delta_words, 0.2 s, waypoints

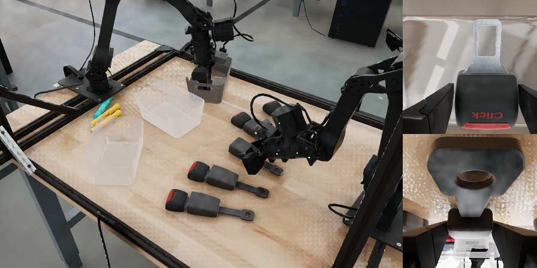R 128 683 730, -64 56 53, -63 1 -77, 50. L 20 674 1067, 14 99 -3, -22 0 -98, 50. Camera 705, 0 65 76, 100 0 0

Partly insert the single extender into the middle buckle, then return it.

R down 3 tipaway 0 open 18 L down 4 tipaway 0 open 13
